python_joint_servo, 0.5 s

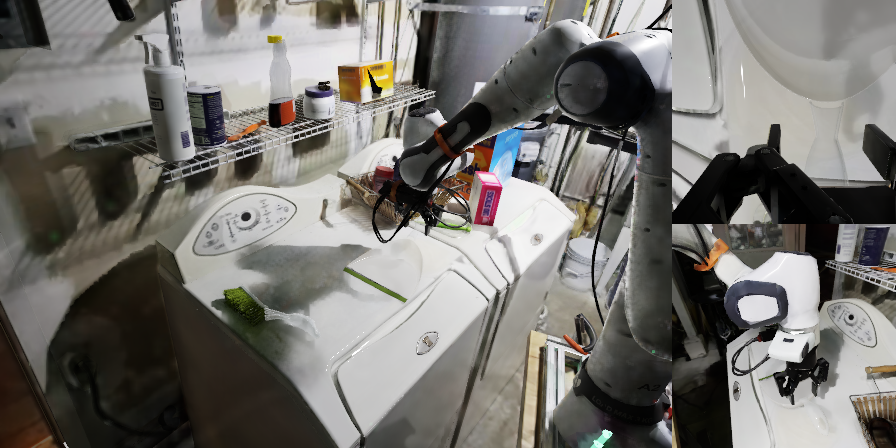R joints -8 15 -26 -124 -6 140 76, 463 -347 96, -5 -16 -99, 97 -24 -1, 61. Camera 255 665 673, 36 -79 -50, -90 -43 4
arm.servo_j([-0.142, 0.259, -0.461, -2.162, -0.110, 2.452, 1.329])
arm.gripper.move(0.061)

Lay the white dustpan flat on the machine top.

arm.servo_j([-0.168, 0.313, -0.443, -2.169, -0.070, 2.522, 1.280])
arm.gripper.move(0.060)
